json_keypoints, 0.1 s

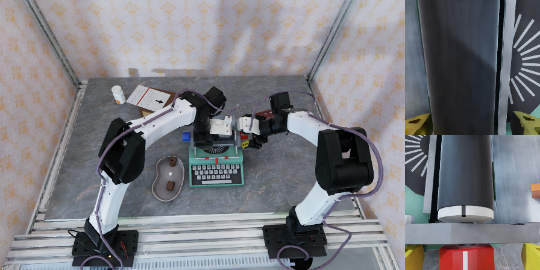R 350 -170 103, 25 66 -71, 94 0 33, 69. L 339 -28 107, 19 -15 -97, -98 0 -19, 51. Camera -161 14 866, 56 -3 -83, -4 -100 1
{"right": {"points": [319.3, -249.0, 188.8, 307.6, -170.1, 88.6, 391.8, -170.6, 118.2]}, "left": {"points": [316.5, -10.2, 223.8, 303.9, -28.0, 100.5, 374.1, -27.9, 114.1]}}

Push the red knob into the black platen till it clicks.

{"right": {"points": [318.8, -249.4, 186.6, 305.3, -170.1, 86.9, 390.2, -170.0, 115.9]}, "left": {"points": [320.9, 28.9, 276.1, 309.7, -8.7, 157.1, 380.1, 0.5, 169.4]}}
